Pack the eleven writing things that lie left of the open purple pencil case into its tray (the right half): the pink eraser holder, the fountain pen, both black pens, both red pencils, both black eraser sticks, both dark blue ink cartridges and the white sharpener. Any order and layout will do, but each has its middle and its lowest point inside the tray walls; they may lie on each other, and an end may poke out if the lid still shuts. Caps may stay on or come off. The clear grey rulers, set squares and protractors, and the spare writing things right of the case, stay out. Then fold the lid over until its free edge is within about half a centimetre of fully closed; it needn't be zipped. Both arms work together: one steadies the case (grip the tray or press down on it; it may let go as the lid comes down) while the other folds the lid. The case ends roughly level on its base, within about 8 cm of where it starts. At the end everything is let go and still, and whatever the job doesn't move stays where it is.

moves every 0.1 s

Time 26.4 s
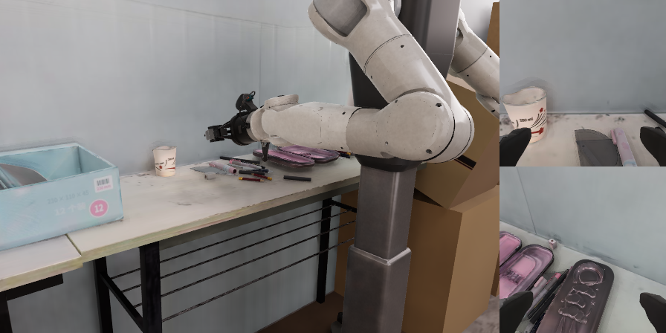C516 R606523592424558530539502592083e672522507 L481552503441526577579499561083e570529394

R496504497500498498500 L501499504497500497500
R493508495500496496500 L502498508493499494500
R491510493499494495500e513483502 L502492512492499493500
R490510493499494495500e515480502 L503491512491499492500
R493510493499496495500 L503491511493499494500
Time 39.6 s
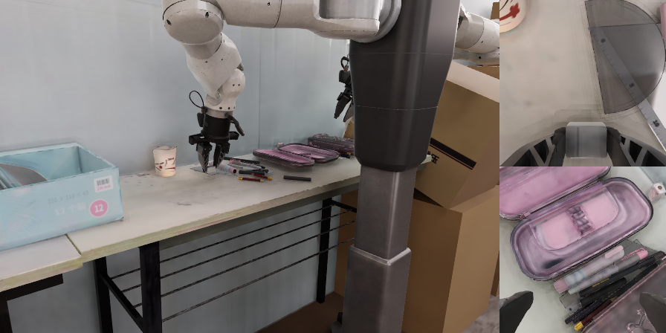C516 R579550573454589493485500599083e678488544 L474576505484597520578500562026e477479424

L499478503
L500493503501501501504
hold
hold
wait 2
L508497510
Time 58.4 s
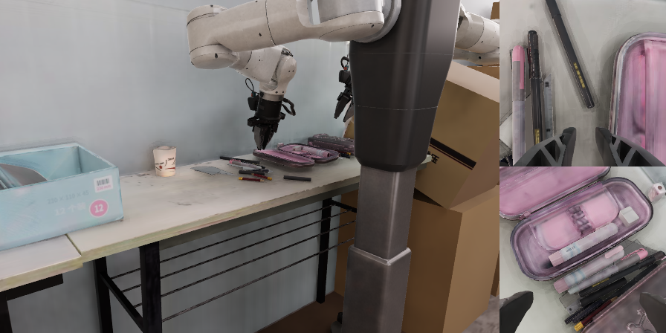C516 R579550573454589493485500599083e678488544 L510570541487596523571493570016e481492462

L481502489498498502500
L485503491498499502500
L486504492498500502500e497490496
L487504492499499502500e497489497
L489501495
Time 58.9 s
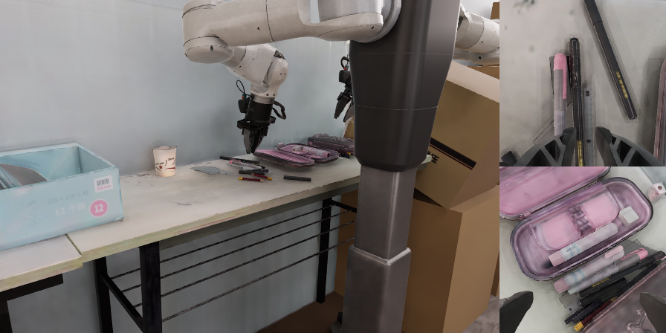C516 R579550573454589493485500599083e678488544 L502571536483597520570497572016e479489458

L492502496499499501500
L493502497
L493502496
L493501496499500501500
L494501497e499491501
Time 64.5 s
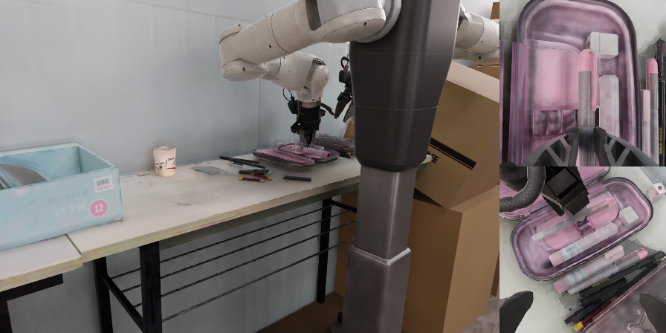C516 R579550573454589493485500599083e678488544 L552574568509591541573466559010e497500484

L508523503
L504514503500499500490e507513500
L502507502500499500514e504510499
L503504500500500499507
L501498500
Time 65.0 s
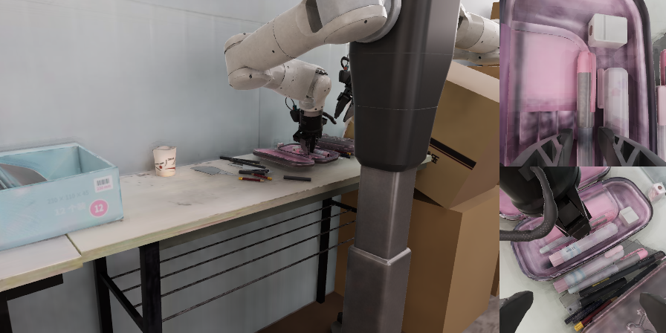C516 R579550573454589493485500599083e678488544 L553579569509591541573466559018e499503484

L500496499
L494473495
L488451491
L493464496
L501490499e499502497
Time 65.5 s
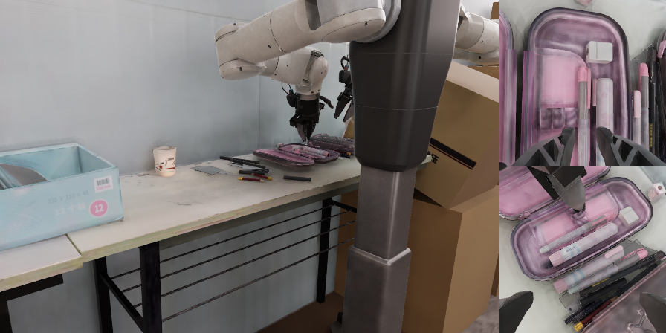C516 R579550573454589493485500599083e678488544 L550566567509591541573466559017e494499482

L502501499e502506499
hold
hold
hold
L487500493498498501500
L474501485496497503500
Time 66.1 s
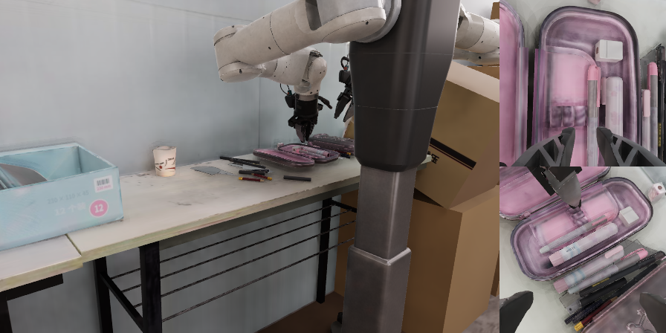C516 R579550573454589493485500599083e678488544 L546567564507592539572468561017e493499480

L479500489497498503500
L480499489497499503500
L473501485496498504500
L471501485496497504500
L474501484496498504500
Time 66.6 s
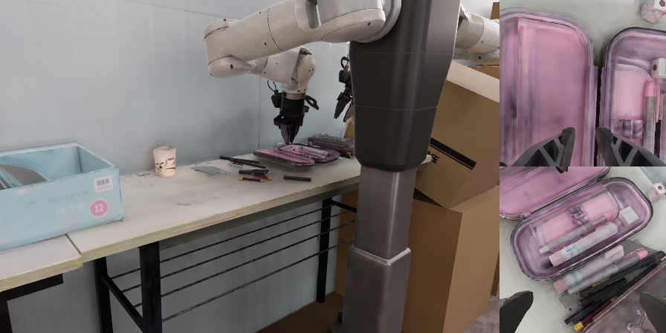C516 R579550573454589493485500599083e678488544 L533567557499594533571477566017e488497474

L470501483496498505500
L473501485497498504500
L473501485496498504500
L471502483495497504500
L472501485496497504500
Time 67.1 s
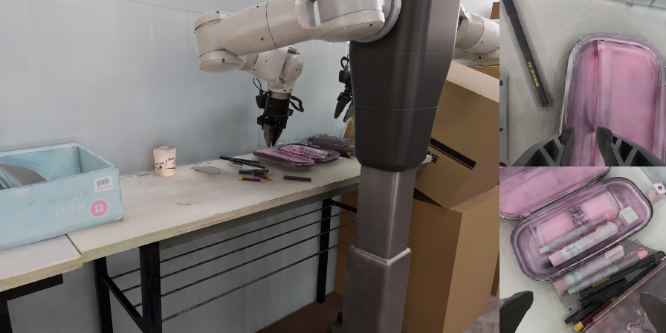C516 R579550573454589493485500599083e678488544 L518568549490596526569488571017e484494468

L472503484496498504500
L473504485497498504500
L476505486497498504500e494488493
L484503491498499502500e496486497
L487502494499498502500
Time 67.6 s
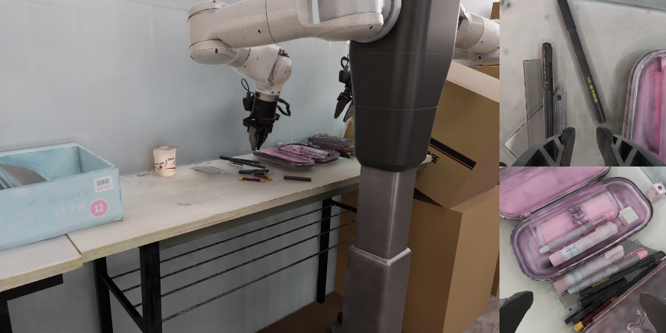C516 R579550573454589493485500599083e678488544 L506570542484597521568495573017e481489463

L488503494498498502500
L489503494
L490503495
L492503496499500501500e499491500
L494502497e499489502
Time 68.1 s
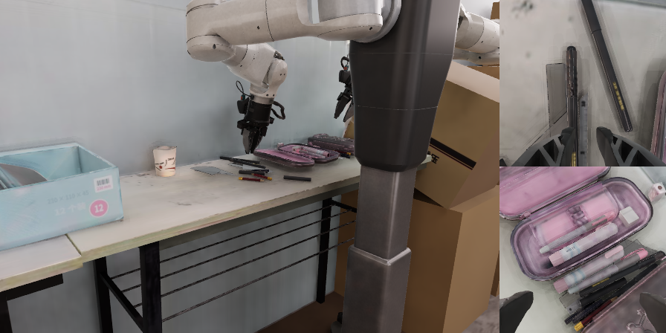C516 R579550573454589493485500599083e678488544 L501572540482597518567498574017e480488462

L493500498499499502500
L493502497
L495502497
L497501498
hold
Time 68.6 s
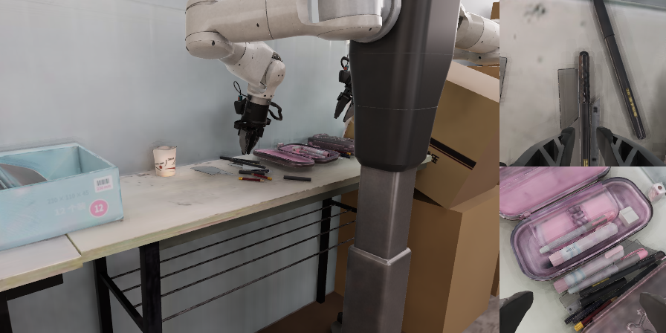C516 R579550573454589493485500599083e678488544 L499572538481597517566500575017e480487462

hold
hold
L500509500500499500500
L500518500
L501521498
L500517499
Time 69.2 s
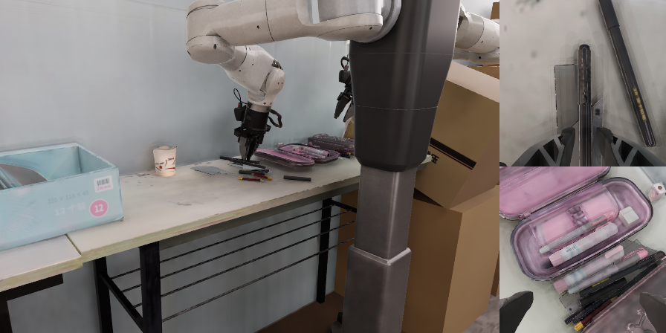C516 R579550573454589493485500599083e678488544 L499578538480597517566500575017e481489462

L500511500
L501508499
L501505500500499500489
L501503500500499500489
hold
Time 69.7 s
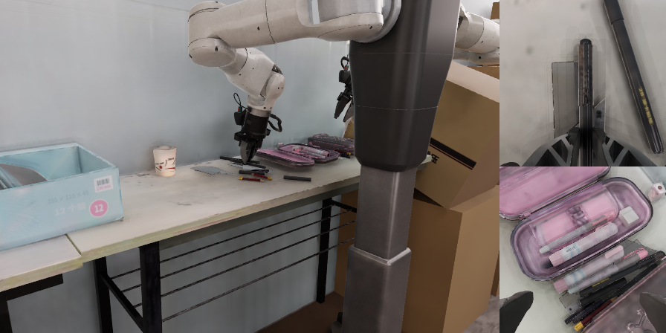C516 R579550573454589493485500599083e678488544 L499581538480597517565500576008e481490463

hold
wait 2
L501495500
L501489499
L500476501
L499467501
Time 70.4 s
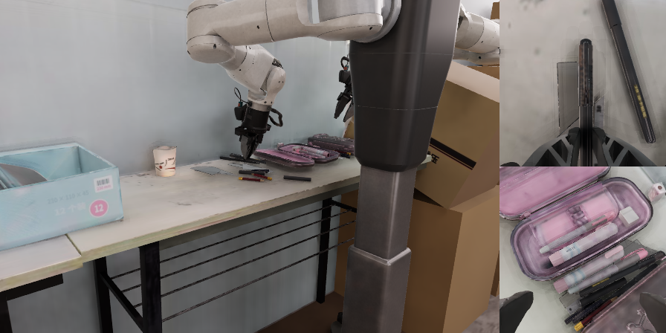C516 R579550573454589493485500599083e678488544 L499575538480597516565500576008e480488462

L499477502
L500492501
hold
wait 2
L510495506501501498500
L520492513503502497500
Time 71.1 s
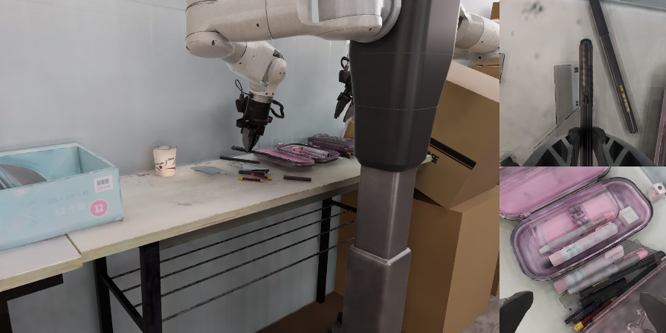C516 R579550573454589493485500599083e678488544 L502570540482597518565498576009e480486462

L527491518505503496500
L531492518505504495500
L532493518505504495500
L532496518505503495500
L532498518504503495500
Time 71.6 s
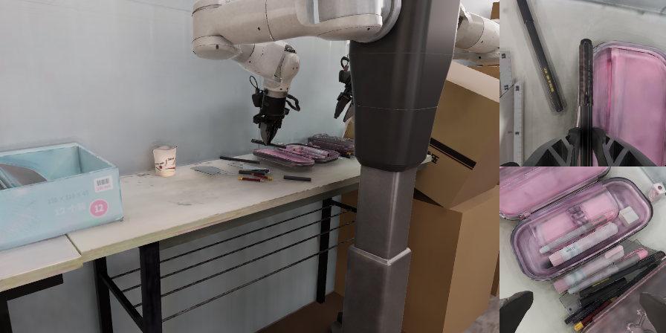C516 R579550573454589493485500599083e678488544 L517567549491596527570487571009e483487468

L532498518504503495500
L531499519505503495500
L531500519505504495500
L531500519505503495500
L531500519505503494500
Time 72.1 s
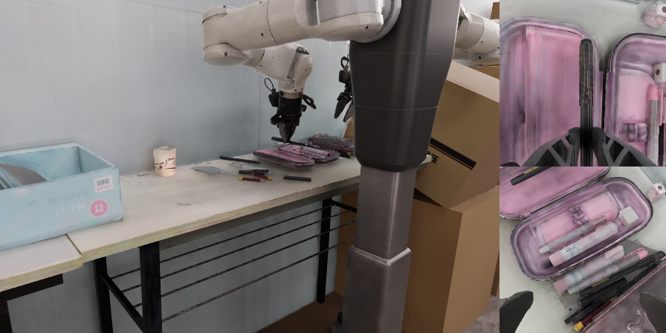C516 R579550573454589493485500599083e678488544 L534567559502594535572474564009e488491475

L531502519505504494500
L528502518505503495500e511518509
L524511515503502497500e513521509
L521520512501501498500
L514523509
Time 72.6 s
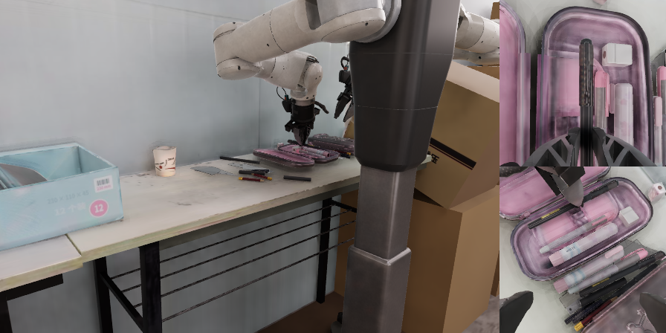C516 R579550573454589493485500599083e678488544 L547572567509591541573466559009e494499481

L507525506
L504519504
L503513502
L502507502501500500507
L501505501500500500507
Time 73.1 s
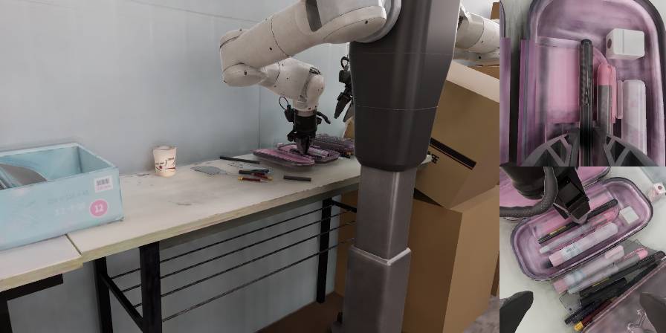C516 R579550573454589493485500599083e678488544 L549579568509591541573466559012e496502482

L500499500500500500505
L499496499
L493473494
L487451491
L493464497e490494490
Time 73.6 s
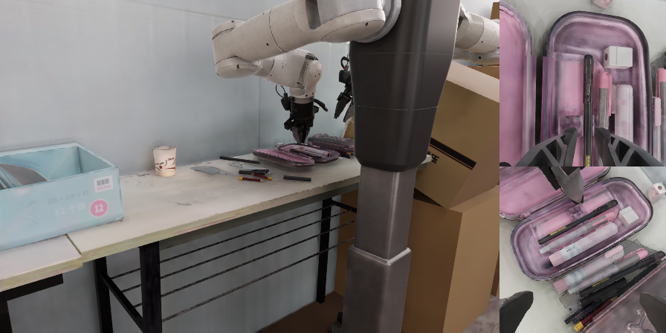C516 R579550573454589493485500599083e678488544 L545568566509591541573466560014e492498480

L500490499e499506496
L503502498
hold
hold
L485500498499496503500
L470501495498492507500
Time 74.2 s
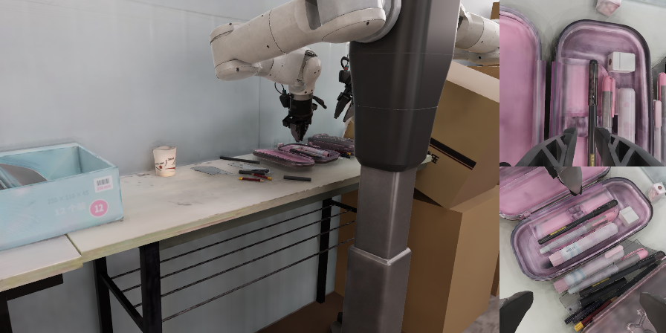C516 R579550573454589493485500599083e678488544 L541567565505592540571469563014e492498478

L469500495499492507500
L471501494499493507500
L466501493498491508500
L464501493498490508500
L478501497499494505500
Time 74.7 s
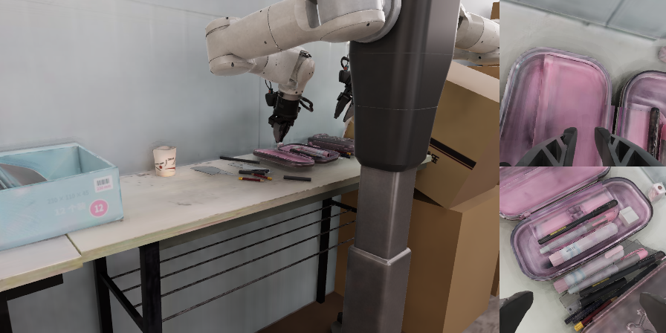C516 R579550573454589493485500599083e678488544 L525567561487592536564480574014e489496476

L477501496498494505500
L468501494498492508500
L462501494498490509500
L478501496499494505500
L477503496499494505500e498488502
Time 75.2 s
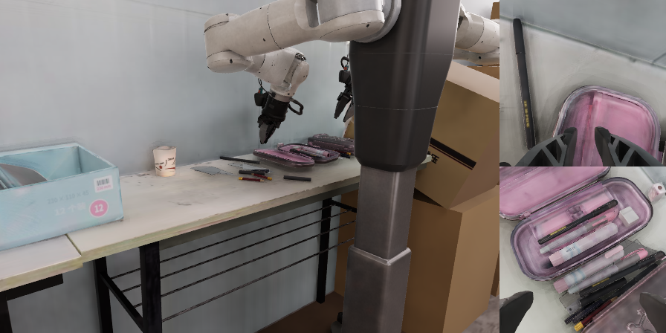C516 R579550573454589493485500599083e678488544 L512568559473591531556489582014e488494476

L470505494498492507500e499486504
L468504496498492508500
L481503497499495505500
L485504497500496504500
L484505497499496503500e500491503
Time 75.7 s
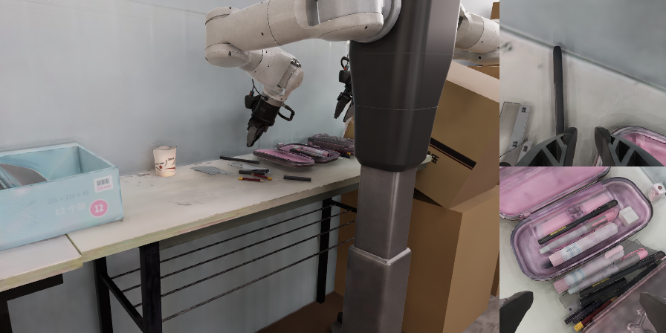C516 R579550573454589493485500599083e678488544 L501571556461589525548496588014e488491477

L484505497499496503500e501489504
L486502500500497503500
L491504498500498502500
L493503499500498502500
L493503499e501492504
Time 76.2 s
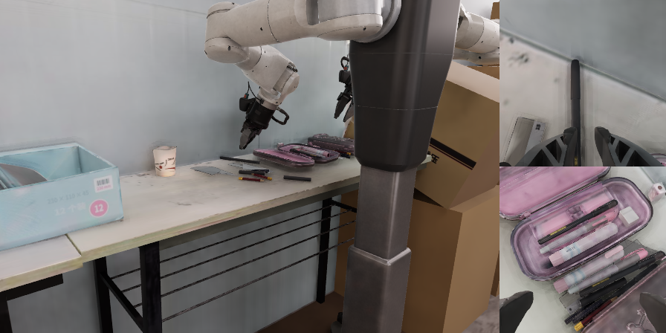C516 R579550573454589493485500599083e678488544 L496572555457587522544499590014e488488478

L493504498499498501500e502491505
L491501500500498502500
L493501500
L496501500
L498500500
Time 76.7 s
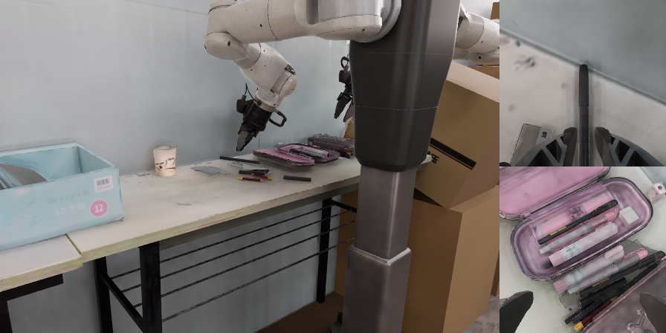C516 R579550573454589493485500599083e678488544 L493573555455587521542500591014e489486479

Le501496503
hold
hold
hold
hold
L499509500
